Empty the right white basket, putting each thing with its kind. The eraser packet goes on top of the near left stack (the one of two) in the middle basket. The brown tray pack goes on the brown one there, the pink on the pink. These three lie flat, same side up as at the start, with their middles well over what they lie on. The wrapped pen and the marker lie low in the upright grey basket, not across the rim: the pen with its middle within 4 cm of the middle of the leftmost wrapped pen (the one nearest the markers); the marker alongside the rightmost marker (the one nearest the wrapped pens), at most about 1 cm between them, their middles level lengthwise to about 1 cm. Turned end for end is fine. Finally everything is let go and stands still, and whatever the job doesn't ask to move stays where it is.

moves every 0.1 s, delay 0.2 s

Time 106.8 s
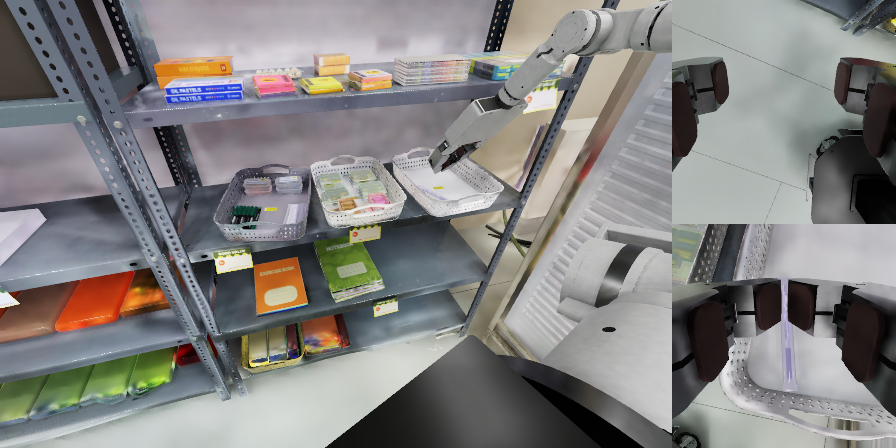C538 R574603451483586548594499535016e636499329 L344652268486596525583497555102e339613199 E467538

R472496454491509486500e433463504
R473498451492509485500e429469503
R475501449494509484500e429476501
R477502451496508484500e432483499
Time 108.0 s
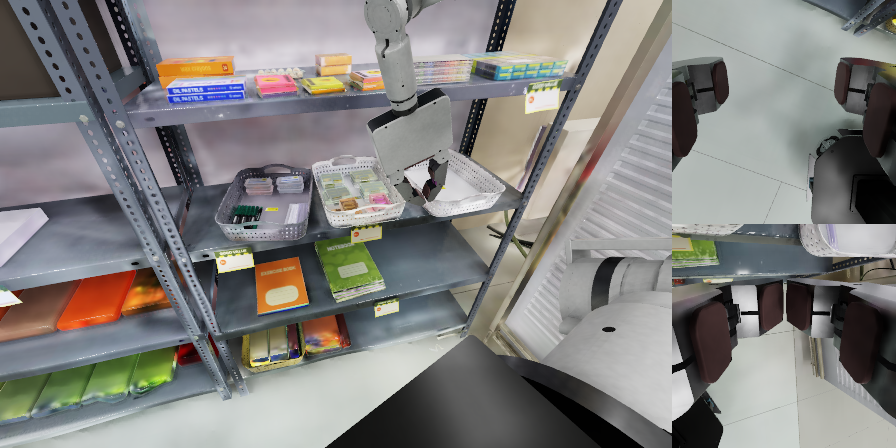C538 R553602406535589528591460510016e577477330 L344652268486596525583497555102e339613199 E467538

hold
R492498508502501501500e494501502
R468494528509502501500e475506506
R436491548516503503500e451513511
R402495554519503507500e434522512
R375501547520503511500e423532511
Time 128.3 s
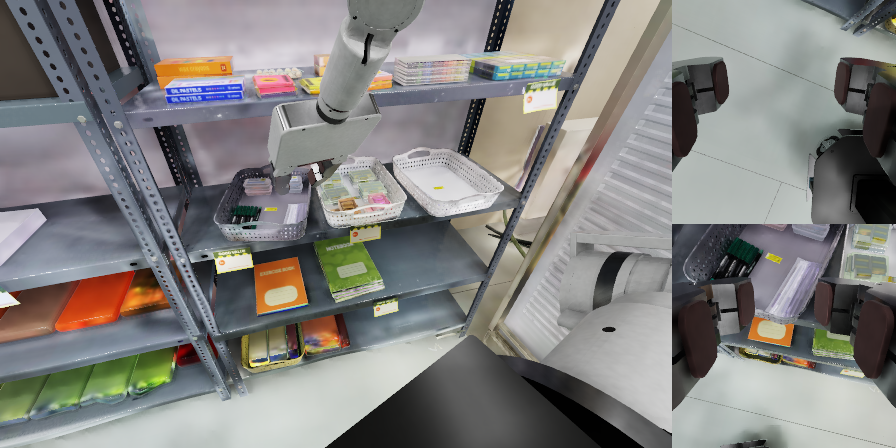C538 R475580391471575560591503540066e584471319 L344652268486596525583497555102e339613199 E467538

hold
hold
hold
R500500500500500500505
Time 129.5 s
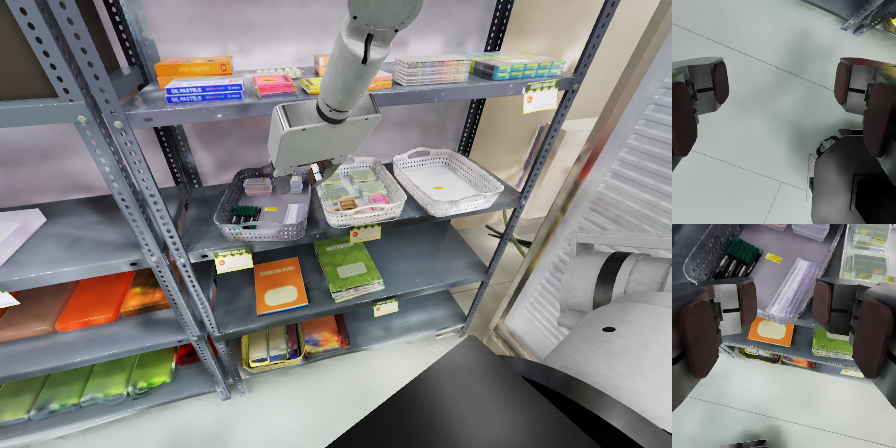C538 R475580391471575560591503540062e584471319 L344652268486596525583497555102e339613199 E467538

hold
hold
hold
hold
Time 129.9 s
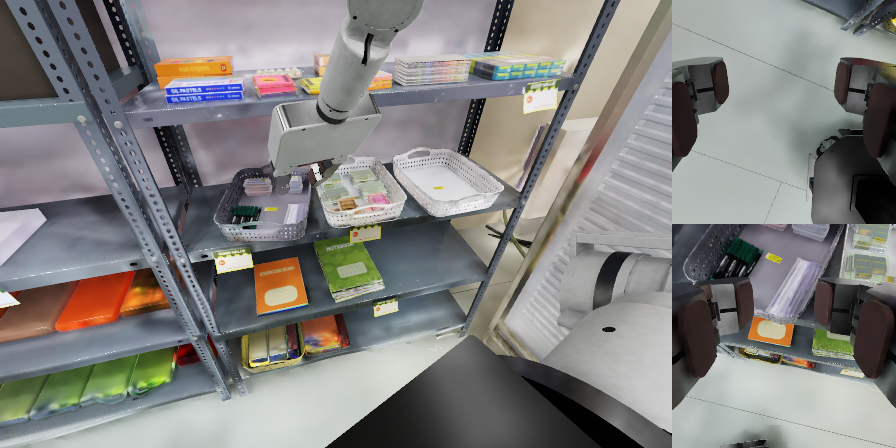C538 R475580391471575560591503540063e584471319 L344652268486596525583497555102e339613199 E467538

R500500499500500500505
R500500500500500500506
hold
hold
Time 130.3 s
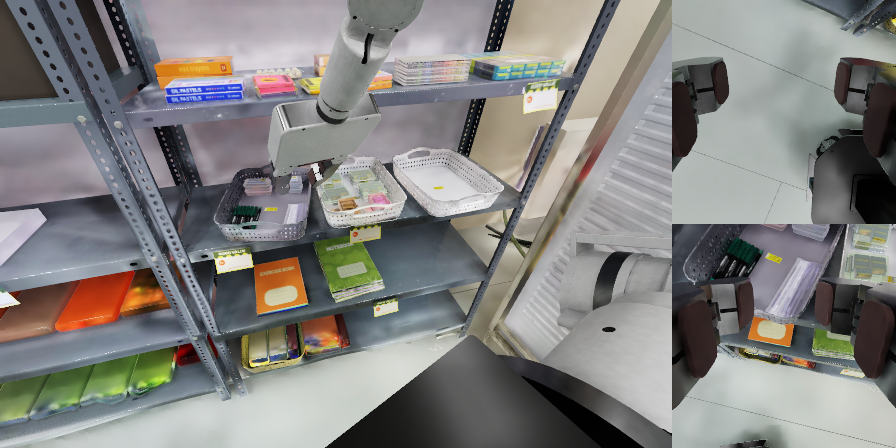C538 R475580391471575560591503540066e584471319 L344652268486596525583497555102e339613199 E467538

hold
hold
hold
R500500500500500500505
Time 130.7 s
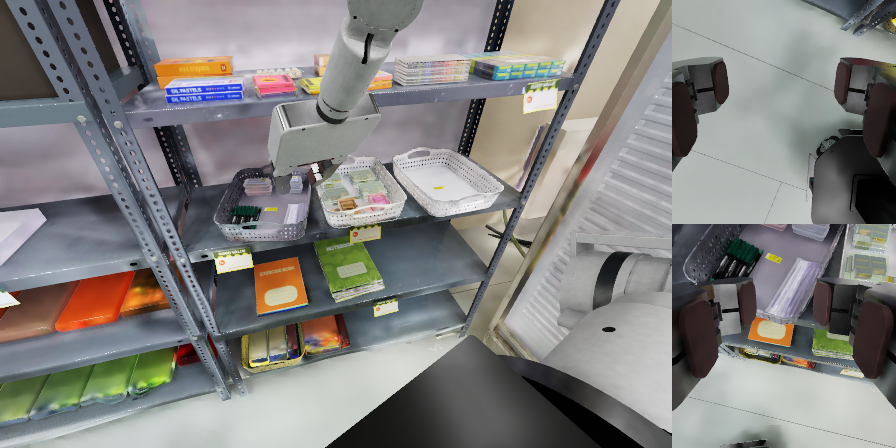C538 R475580391471575560591503540060e584471319 L344652268486596525583497555102e339613199 E467538

R500500500500500500505
hold
hold
hold
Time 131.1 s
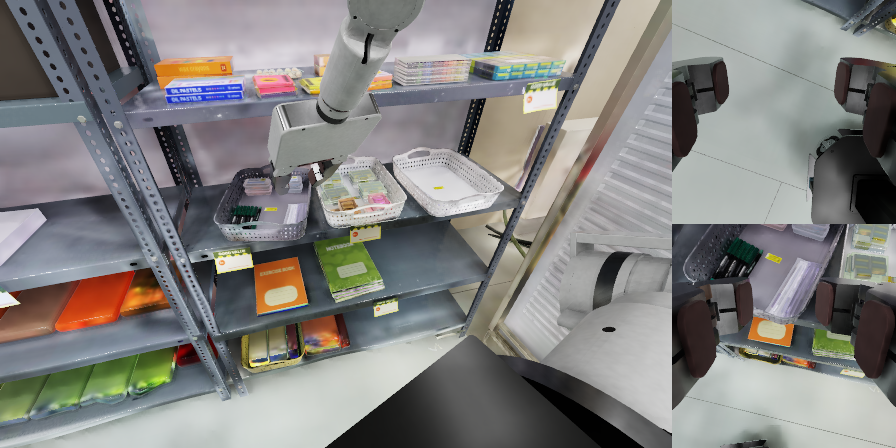C538 R475580391471575560591503540064e584471319 L344652268486596525583497555102e339613199 E467538

hold
hold
R500500500500500500505
R500500500500500500505
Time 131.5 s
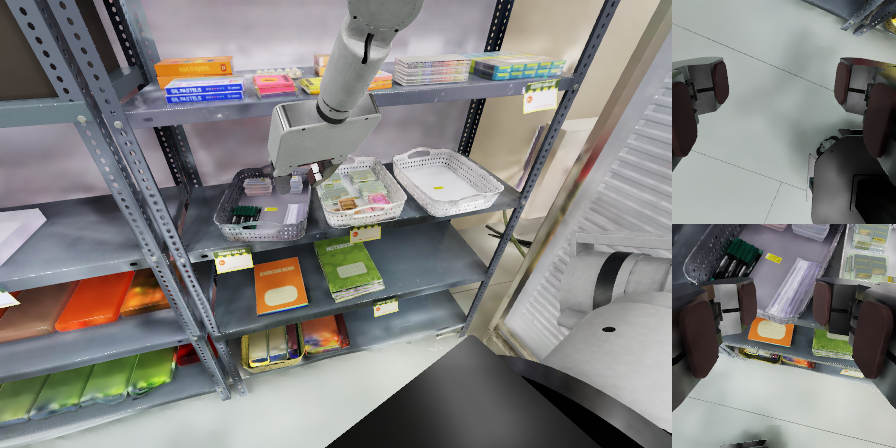C538 R475580391471575560591503540062e584471319 L344652268486596525583497555102e339613199 E467538

hold
hold
hold
hold
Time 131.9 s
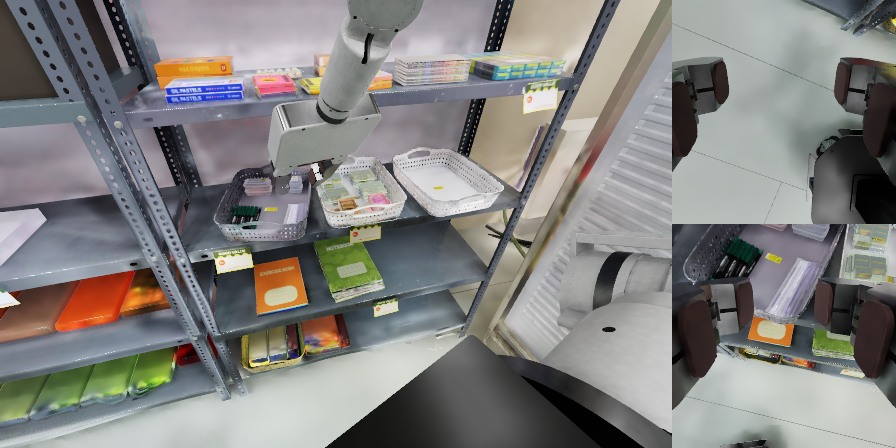C538 R475580391471575560591503540062e584471319 L344652268486596525583497555102e339613199 E467538

hold
R500500500500500500505
hold
hold
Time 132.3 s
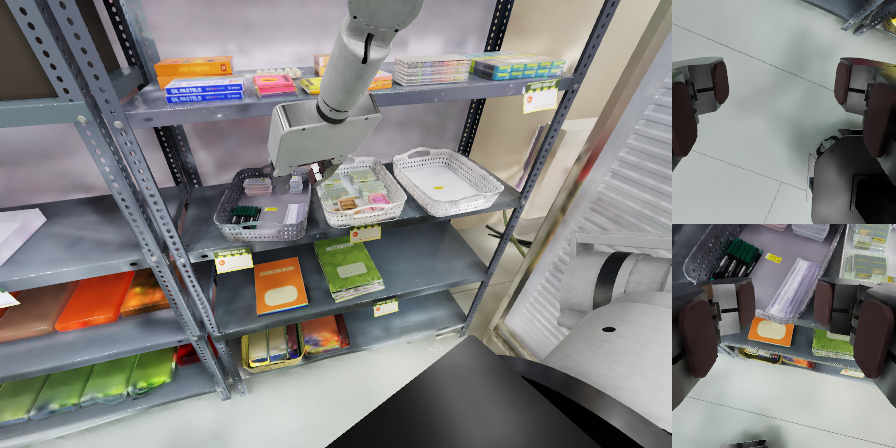C538 R475580391471575560591503540064e584471319 L344652268486596525583497555102e339613199 E467538

hold
hold
hold
R500500499500500500505
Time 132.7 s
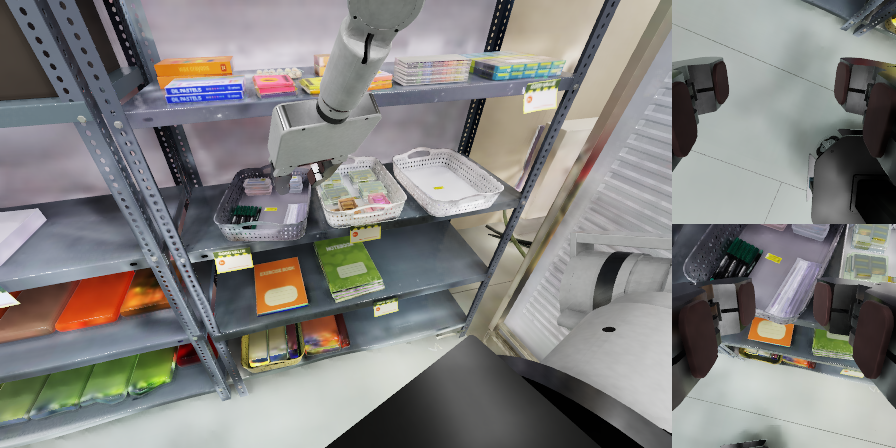C538 R475580391471575560591503540060e584471319 L344652268486596525583497555102e339613199 E467538

R499500500500500500506
hold
hold
hold
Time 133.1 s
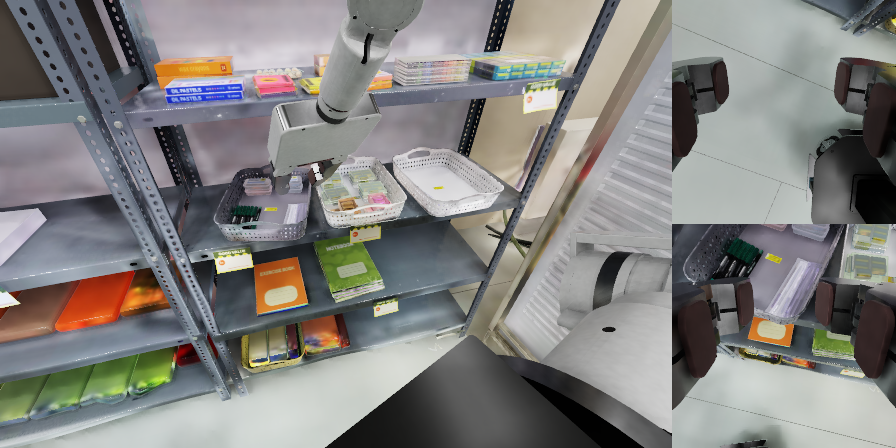C538 R475580391471574560591503540065e584471319 L344652268486596525583497555102e339613199 E467538

hold
hold
hold
R500500500500500500505
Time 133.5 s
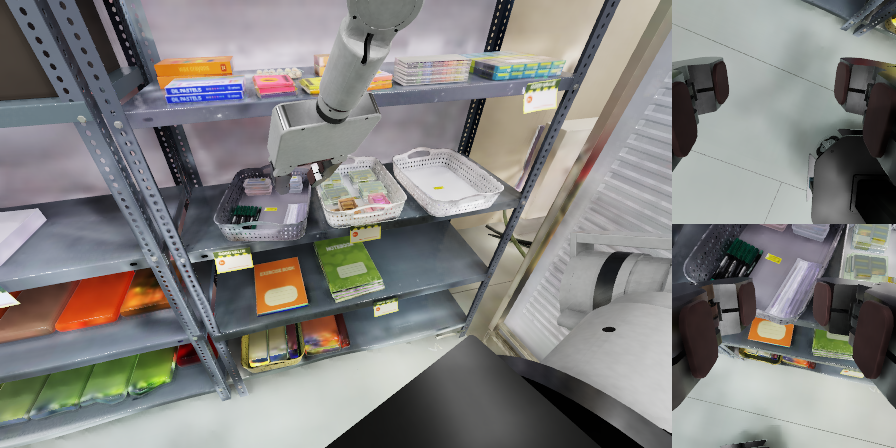C538 R475580391471574560591503540060e584471319 L344652268486596525583497555102e339613199 E467538

R502500501500500500505e501500500
R505501503500500499500e503500500
R510503507499499498500e505500500
R515505511498499498500e508501500
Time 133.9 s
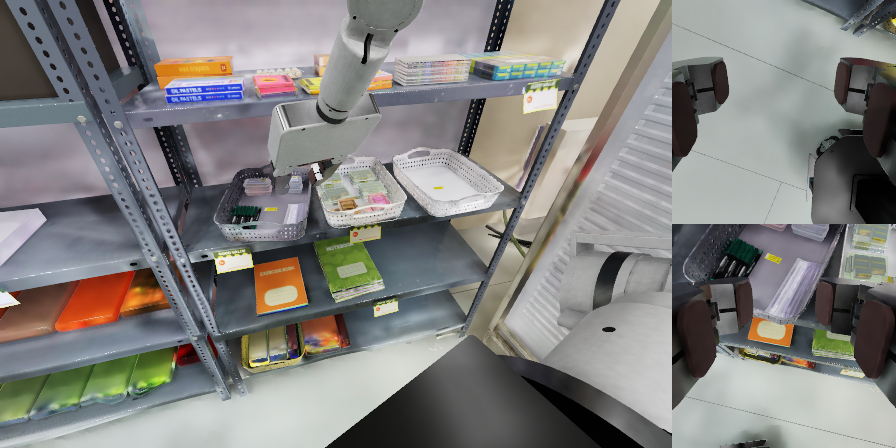C538 R475581391471575560591502540065e585471318 L344652268486596525583497555102e339613199 E467538

R520505515498500498500e510501500
R523506517498500497505e511501501
R526506519497500497506e513502501
R528506520497500497500e515502501
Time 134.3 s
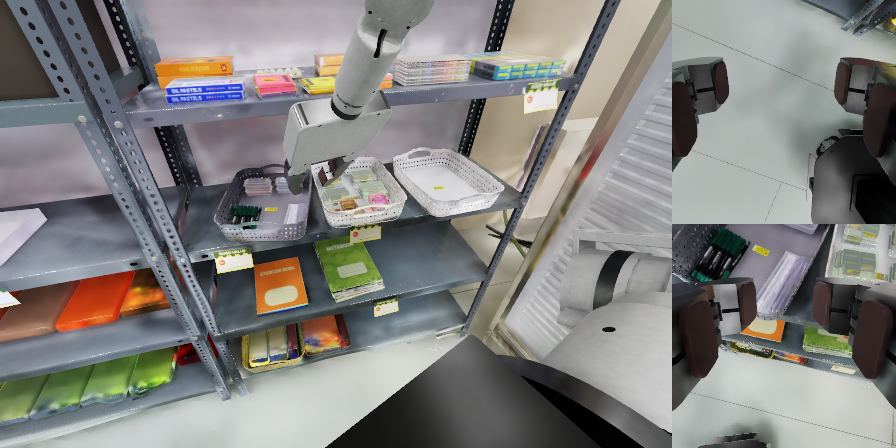C538 R483583397474578557591499542063e589472319 L344652268486596525583497555102e339613199 E467538

R531506523497500498500e518503501
R533507524496499499500e520504501
R535507526496499499500e522505501
R536507526497499500500e522506502
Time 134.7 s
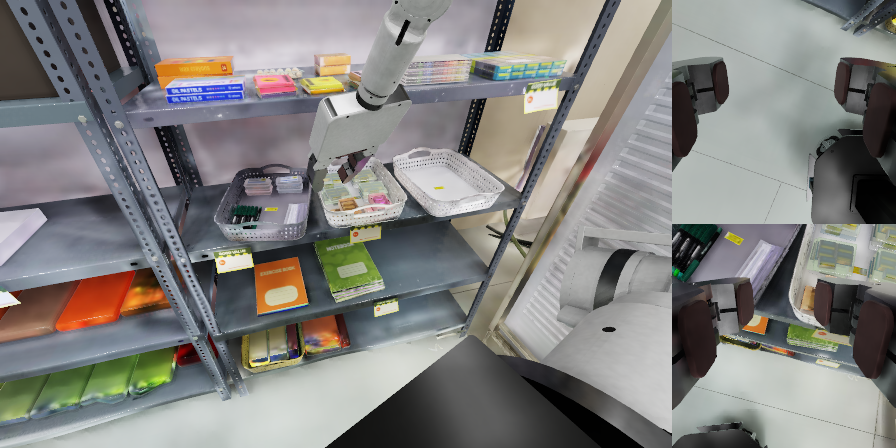C538 R496587406476582552590498544061e596473319 L344652268486596525583497555102e339613199 E467538

R536507527497498501500e523507501
R537506529497498501505e523507502
R539506530498499502505e523509502
R540507530499499503500e524510502
